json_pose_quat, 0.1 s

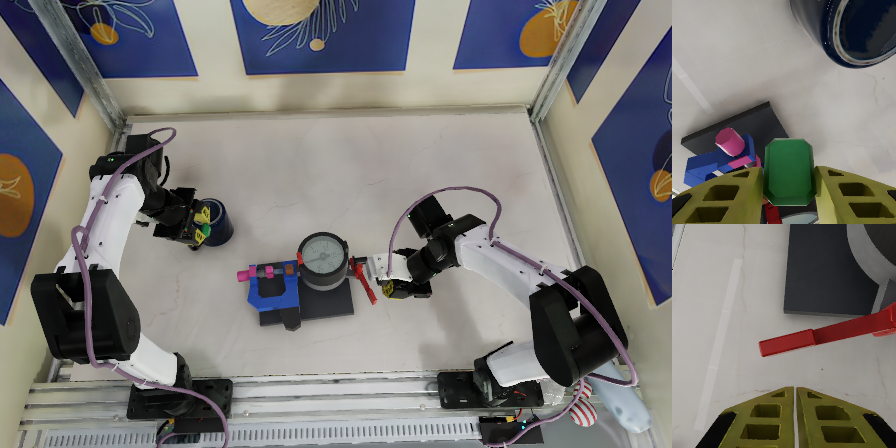R 188 -113 86, -10 56 -82, 98 18 0, 0. L 301 259 168, 13 -35 -93, 95 -21 21, 25. Camera -175 -7 977, 51 0 -86, -3 -100 -1
{"right": {"position": [0.188, -0.113, 0.086], "rotation": [0.231, -0.612, -0.732, -0.191], "gripper": 0.000}, "left": {"position": [0.301, 0.259, 0.168], "rotation": [0.181, 0.777, 0.600, -0.058], "gripper": 0.025}}

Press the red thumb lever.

{"left": {"position": [0.271, 0.219, 0.168], "rotation": [0.142, 0.715, 0.658, -0.190], "gripper": 0.000}}
